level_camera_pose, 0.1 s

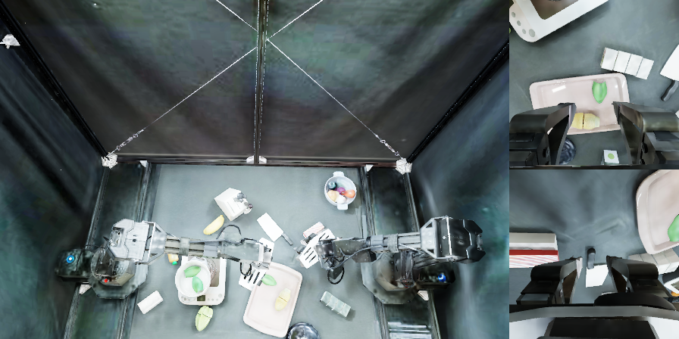R 174 1198 305, -39 89 22, -72 -15 -68, 30. L 29 1116 202, 1 100 0, 45 0 89, 43. Camera 1254, 1 89 45, 100 -1 0
R543799326461589522428485432030 L507779301501600500545500589043

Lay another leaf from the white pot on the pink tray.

L498775299502600498554501584044
